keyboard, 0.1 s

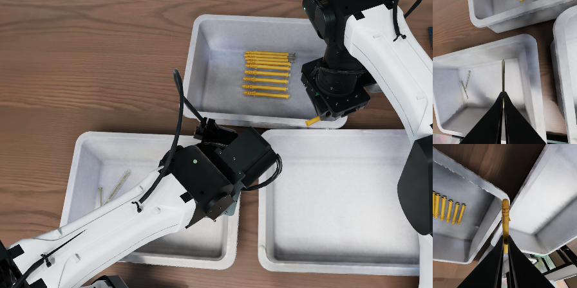R 116 723 348, -9 99 -14, 42 -9 -90, 7. L -93 739 235, -17 91 38, 94 26 -21, 2. Camera 873, -9 92 38, 100 10 0

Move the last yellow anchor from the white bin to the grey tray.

R> x7 L> d7 w3 i1 e3 j3 x2
